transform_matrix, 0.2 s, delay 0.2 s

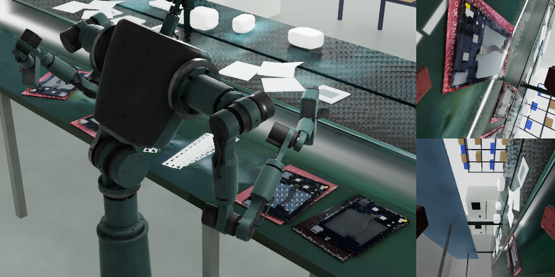R 653 -205 233, 82 57 0, 0 0 -100, 86. L 207 799 130, 51 63 -59, 38 45 81, 86. Base. Head 52 52. Camera -833 -1484 1126, 56 68 -47, 77 -64 0
right matrix: 0.566 0.004 0.825 0.653 -0.825 0.000 0.566 -0.205 0.003 -1.000 0.003 0.233; gripper: 0.086
left matrix: -0.770 0.383 0.511 0.207 0.638 0.448 0.626 0.799 0.011 0.808 -0.589 0.130; gripper: 0.086
base: 0.000 0.000 0.000
head: 0.908 0.900

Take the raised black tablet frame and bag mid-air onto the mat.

done
